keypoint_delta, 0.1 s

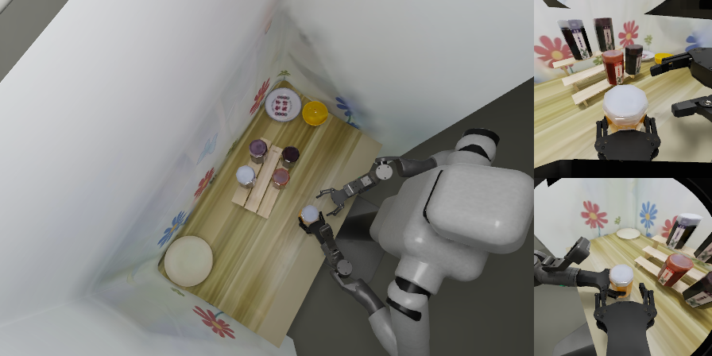R 226 1093 110, -81 38 -44, -48 0 88, 72. L 174 1175 76, -45 35 82, 88 1 48, 70. Camera 1259, 0 98 20, 100 0 0

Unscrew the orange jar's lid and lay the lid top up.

R501499498500500498499500498 L500500500465500481535500519
